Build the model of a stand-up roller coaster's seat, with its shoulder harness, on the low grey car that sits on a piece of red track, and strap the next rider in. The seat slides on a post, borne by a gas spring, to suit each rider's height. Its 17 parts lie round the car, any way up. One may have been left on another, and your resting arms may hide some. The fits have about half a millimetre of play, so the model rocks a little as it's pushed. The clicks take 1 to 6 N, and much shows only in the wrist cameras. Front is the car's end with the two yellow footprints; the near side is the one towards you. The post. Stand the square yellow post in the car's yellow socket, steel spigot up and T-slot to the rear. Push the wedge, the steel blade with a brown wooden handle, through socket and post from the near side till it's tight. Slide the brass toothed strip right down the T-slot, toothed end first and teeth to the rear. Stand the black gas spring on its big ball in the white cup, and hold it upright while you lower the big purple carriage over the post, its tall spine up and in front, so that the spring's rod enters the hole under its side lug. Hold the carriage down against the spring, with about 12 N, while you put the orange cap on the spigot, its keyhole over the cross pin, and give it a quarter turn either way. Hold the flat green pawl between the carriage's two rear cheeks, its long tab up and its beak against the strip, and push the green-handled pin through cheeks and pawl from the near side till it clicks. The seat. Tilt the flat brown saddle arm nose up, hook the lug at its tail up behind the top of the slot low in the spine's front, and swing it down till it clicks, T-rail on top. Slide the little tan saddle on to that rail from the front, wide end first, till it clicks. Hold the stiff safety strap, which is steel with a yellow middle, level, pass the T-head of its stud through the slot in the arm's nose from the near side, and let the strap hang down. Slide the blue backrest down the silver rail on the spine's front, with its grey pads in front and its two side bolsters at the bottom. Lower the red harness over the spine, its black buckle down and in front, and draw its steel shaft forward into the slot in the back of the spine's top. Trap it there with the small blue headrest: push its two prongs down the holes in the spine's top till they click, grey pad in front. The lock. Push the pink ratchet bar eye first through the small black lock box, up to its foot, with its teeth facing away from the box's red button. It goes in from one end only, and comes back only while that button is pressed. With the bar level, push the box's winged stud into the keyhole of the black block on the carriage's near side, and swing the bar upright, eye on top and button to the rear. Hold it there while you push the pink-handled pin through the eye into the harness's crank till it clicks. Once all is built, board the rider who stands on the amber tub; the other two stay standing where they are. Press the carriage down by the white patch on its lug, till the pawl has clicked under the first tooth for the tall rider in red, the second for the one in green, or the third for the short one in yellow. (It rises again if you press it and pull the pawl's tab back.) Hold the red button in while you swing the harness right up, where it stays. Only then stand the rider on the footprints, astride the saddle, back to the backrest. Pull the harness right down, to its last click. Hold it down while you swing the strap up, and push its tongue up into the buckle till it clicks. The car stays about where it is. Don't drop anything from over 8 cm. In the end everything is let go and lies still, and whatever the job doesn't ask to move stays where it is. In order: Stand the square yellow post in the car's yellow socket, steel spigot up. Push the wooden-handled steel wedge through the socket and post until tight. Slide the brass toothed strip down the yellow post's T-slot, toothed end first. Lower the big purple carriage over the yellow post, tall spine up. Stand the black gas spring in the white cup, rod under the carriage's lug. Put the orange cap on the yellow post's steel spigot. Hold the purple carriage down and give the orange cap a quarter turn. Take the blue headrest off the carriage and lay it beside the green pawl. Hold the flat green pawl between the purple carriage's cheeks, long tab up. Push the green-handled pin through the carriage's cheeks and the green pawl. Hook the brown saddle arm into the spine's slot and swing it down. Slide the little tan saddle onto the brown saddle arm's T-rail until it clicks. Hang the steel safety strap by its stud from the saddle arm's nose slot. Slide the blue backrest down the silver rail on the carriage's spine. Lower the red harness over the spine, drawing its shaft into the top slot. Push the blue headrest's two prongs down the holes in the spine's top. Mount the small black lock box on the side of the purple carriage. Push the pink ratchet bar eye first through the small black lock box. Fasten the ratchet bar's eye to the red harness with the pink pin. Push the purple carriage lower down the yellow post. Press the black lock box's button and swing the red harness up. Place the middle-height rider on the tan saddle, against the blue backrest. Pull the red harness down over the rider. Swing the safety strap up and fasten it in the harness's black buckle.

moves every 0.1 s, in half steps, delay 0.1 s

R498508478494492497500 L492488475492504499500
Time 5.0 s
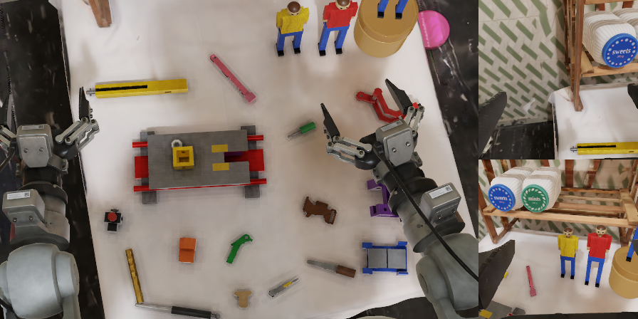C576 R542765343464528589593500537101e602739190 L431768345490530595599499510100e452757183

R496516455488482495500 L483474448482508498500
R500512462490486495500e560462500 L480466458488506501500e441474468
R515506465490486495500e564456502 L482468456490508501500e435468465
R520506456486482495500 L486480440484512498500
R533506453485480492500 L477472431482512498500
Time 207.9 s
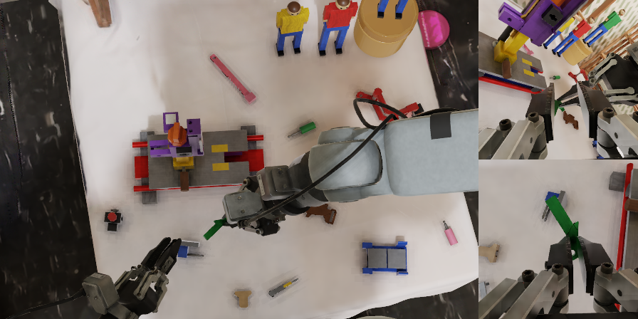C576 R495812303445583493480495598010e615703307 L481796292549526583562423488020e408721167

R501472514495516514492 L541500508492488481500
R497472508497514512492 L529500511495492487500
R499474508497514512492 L521504514495494489500
R502476504495512512492 L517504514495494491500
R502480504497510508492 L511502513497494494500
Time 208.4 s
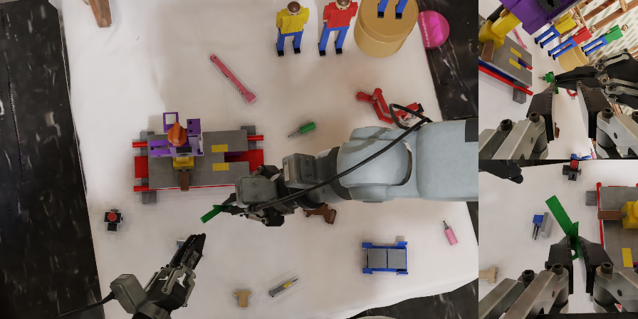C576 R495805306435576497493498600010e623702301 L487797295544525586553416497020e415728165

R502484504497508506492 L513502509499496494500
R499488494497506508492 L507500507
R501492490497508508492 L504500502e495502508
R504492484497508508492
R501492486497508506492
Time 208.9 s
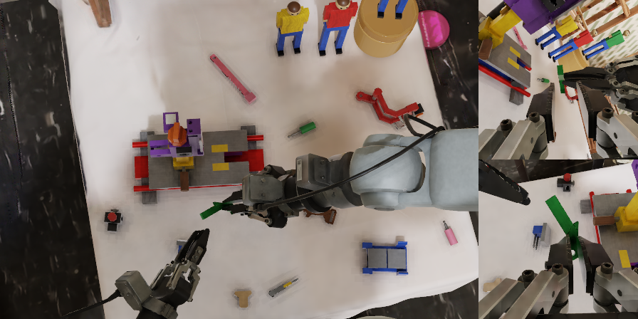C576 R496802305430572501501499600010e627701298 L488797296544525586551414499020e417730165

R501496492
R498498496
hold
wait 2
L505502513
L508504523
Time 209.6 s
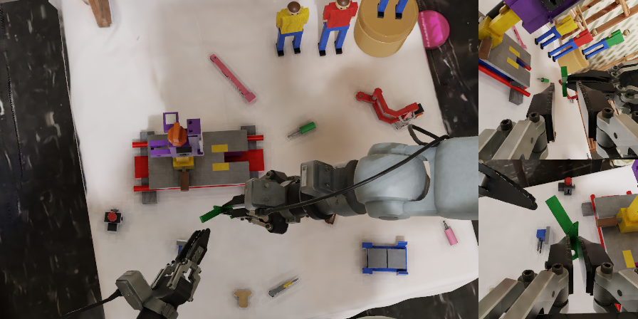C576 R495801304429571502503500600010e628702297 L489797297544525587551414499020e417730166

L510506523
L508506517
L505506511
L505504511
L507506511
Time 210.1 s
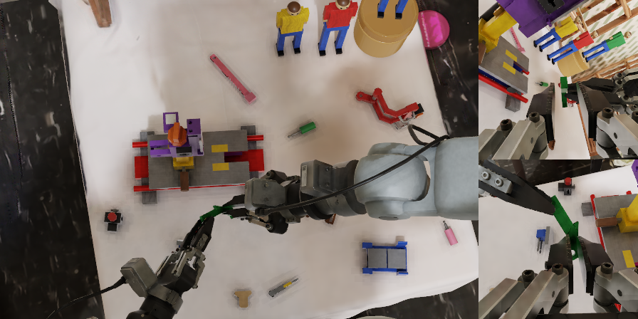C576 R496801304429571502503500600010e628702297 L490798301543525587551414499020e419734168

L509506511
L509506513
L505506507
L502502502500502500481
L500504498500502500481
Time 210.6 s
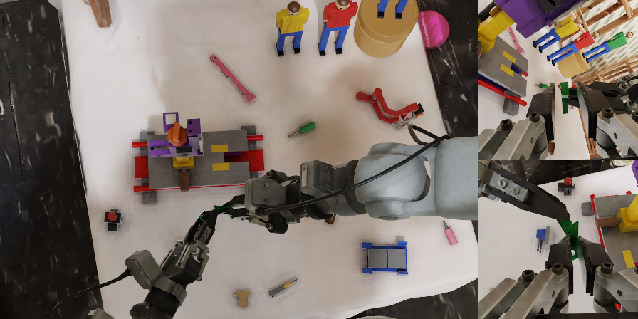C576 R496801304429571502503500600010e628702297 L491799304544525587551414499012e420736170

L500502500500502500489
hold
hold
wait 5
R500500500500500500515
R500500500500500500515
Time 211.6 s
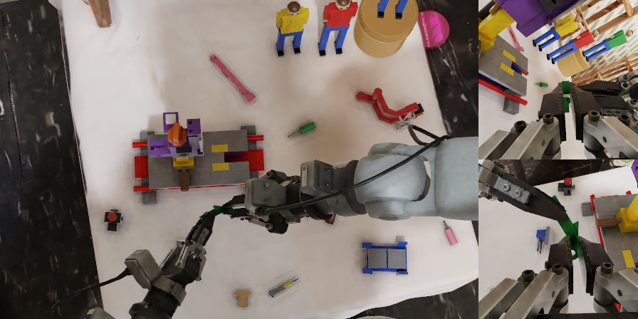C576 R496801304429571502503500600011e628702297 L491799304544525586551414498005e419736170

R500500500500500500512
hold
hold
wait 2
R518484500
R534466499
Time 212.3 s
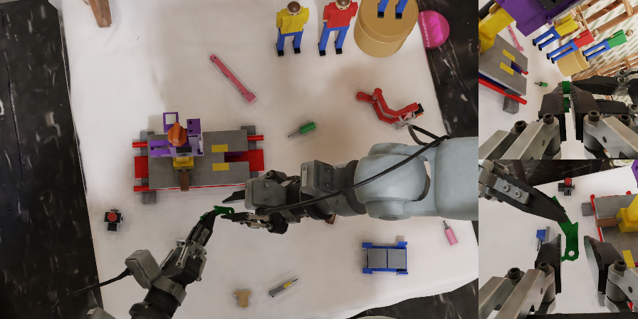C576 R497800304429571502503500600023e630700296 L492799304545525586551414498005e419736170

R540458502
R534458499
R520476498
R506490499
hold
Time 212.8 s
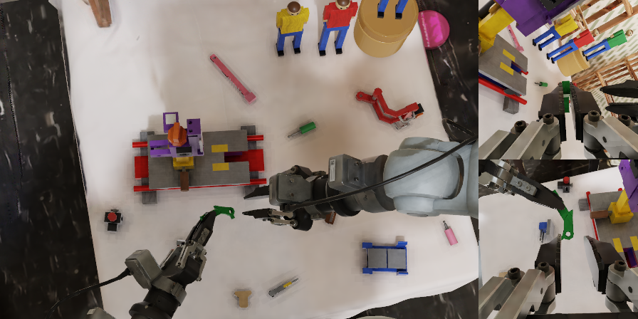C576 R504794304429571502503500600023e636694290 L492799304545525586551414498005e419736170

hold
hold
R523510516500492498500
R545524531503488494500
R544526539503494494500
R543522536501492494500
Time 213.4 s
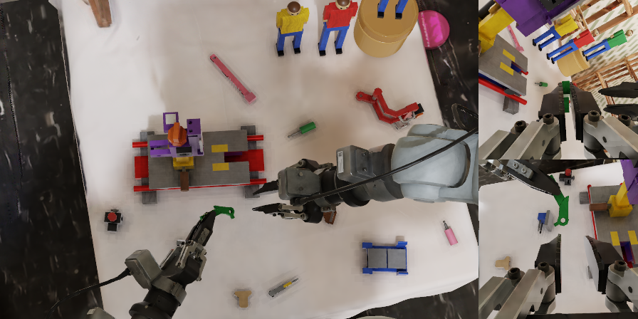C576 R510797308431572498497500600023e636693290 L491799304545525586551414498005e419736170

R546522545503488492500
R552526559505488490500
R534518540503494494500
R532520539502494496505e496506502
R538524542501488494505
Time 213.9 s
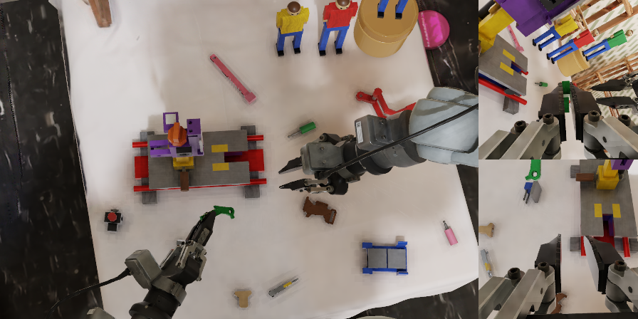C576 R519801316435576492487499599025e636692292 L491799304545525586551414498005e419736170

R546528561503488492500
R528516543502494496500
R528518545503494494500
R534526546501488494500
R540530562503488492500
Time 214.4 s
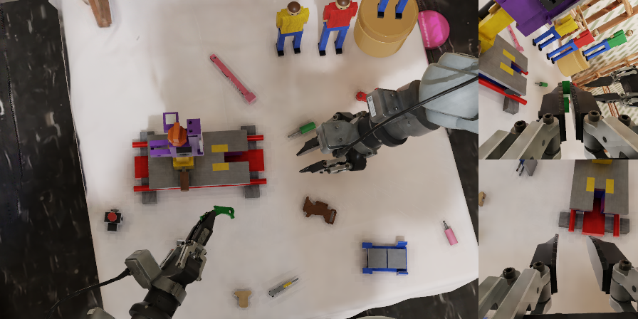C576 R528807327440579487477499597028e632693295 L491799304545525586551414498005e419736170

R530522543503494494500
R524526543503494494500
R528534547503488494500
R534540560503488492500e463528528
R526528543503494494500e479522514
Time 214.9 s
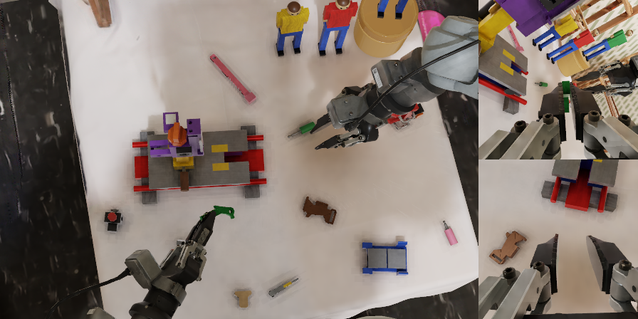C576 R535814338447583483467499595028e626696301 L491799304545525586551414498005e419736170

R514532540501494494500
R512542537501490494500
R512542543503490494500
R519538534501492494500
R514526519
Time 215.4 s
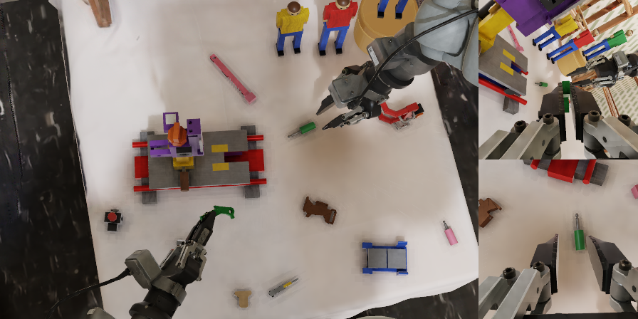C576 R538822348452585480460499592028e617702307 L491799304545525586551414498005e419736170

R505522515500498496500
R503524510500496496500
R499522510
R501520508500496498500
R503518506
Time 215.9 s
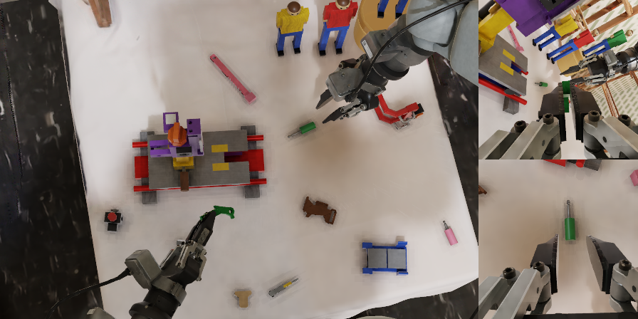C576 R538827351454586479458499591028e611705310 L491799304545525586551414498005e419736170

R502516504500498498500
R502516504500498498500
R502516504500496498500
R500512502
R502508500
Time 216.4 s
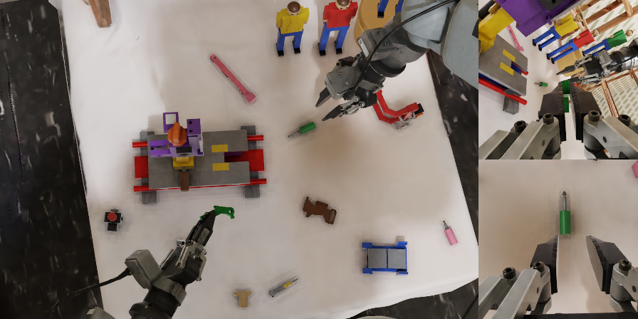C576 R538829353455587479456499590028e608706311 L491799304545525586551414498005e419736170

R502504496
R502502496
R500502496
R500502496
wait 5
R493520491
R486538483
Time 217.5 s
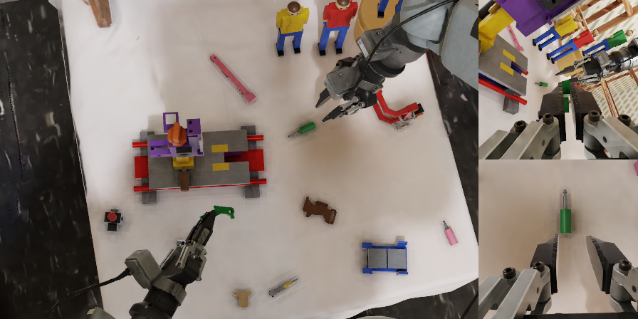C576 R538831352456587479456499590028e607708311 L491799304545525586551414498006e419736170

R484542480
R485536488
R490524497
R494518497
R498510502500500498472
